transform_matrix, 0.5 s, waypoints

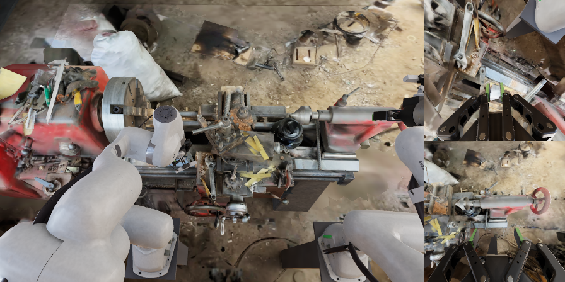R 353 -436 404, 51 -1 -86, 1 -100 2, 88. L 293 293 168, 2 3 -100, -51 86 1, 27. Camera -117 126 1129, 45 3 -89, 3 -100 -2
right matrix: 0.863 0.008 0.506 0.353 0.015 -1.000 -0.010 -0.436 0.506 0.016 -0.863 0.404; gripper: 0.088
left matrix: -0.857 -0.515 0.024 0.293 -0.514 0.857 0.031 0.293 -0.036 0.015 -0.999 0.168; gripper: 0.027

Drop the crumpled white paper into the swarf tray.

left matrix: -0.836 -0.499 0.227 0.392 -0.501 0.864 0.056 0.317 -0.224 -0.067 -0.972 0.108; gripper: 0.000
